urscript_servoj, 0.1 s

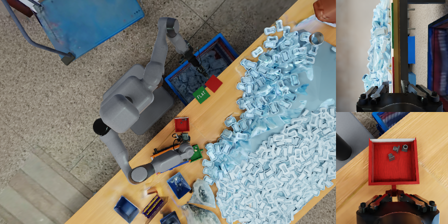R joints -141 -81 93 83 34 -9 -62, 402 96 24, -20 17 -97, 64 77 0, 9. L joints -48 34 145 -88 36 -7 -69, 234 518 -1, 100 -4 -2, -2 -1 -100, 25. Camera 153 167 2011, 3 -2 -100, 69 72 1
servoj([-2.4627, -1.4065, 1.6152, 1.4413, 0.6006, -0.1566, -1.0746]) # right
rq_move(229) # right
servoj([-0.8446, 0.5923, 2.5395, -1.5349, 0.6249, -0.1154, -1.1962]) # left
rq_move(182) # left

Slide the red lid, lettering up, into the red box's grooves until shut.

rq_move(255) # right
servoj([-0.8903, 0.5875, 2.5375, -1.5365, 0.6215, -0.1071, -1.1614]) # left
rq_move(189) # left
